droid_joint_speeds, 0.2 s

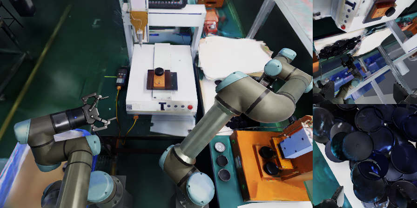R joints 42 -46 62 -94 -91 -6, 575 -650 75, -15 16 -97, 65 76 3, 78. L joints 103 -126 148 -163 -156 69, 277 159 370, 52 -81 -26, 79 33 52, 87. Camera -107 -27 993, 54 0 -84, 2 -100 1

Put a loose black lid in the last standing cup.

[0.00, 0.02, 0.11, -0.13, 0.00, 0.00, 0.11, 0.00, 0.00, 0.00, 0.00, 0.00, 0.00, 0.00]
